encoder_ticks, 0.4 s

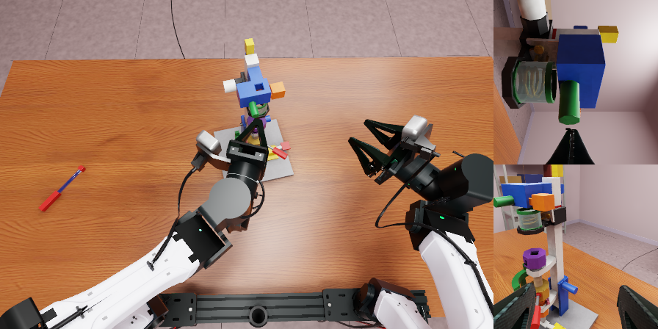R joints -18 64 30 33 -65 0, 320 -200 297, 70 72 0, 72 -70 -1, 52. L joints -50 75 41 35 -35 -89, 327 6 324, 96 -27 3, -2 1 100, 0. Camera 58 35 795, 37 -1 -93, -2 -100 1
1841,2779,2393,2426,1313,2051,52,1480,2898,2513,2446,1653,1030,0

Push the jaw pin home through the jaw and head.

1839,2776,2393,2415,1341,2049,53,1517,2899,2515,2436,1707,1029,0
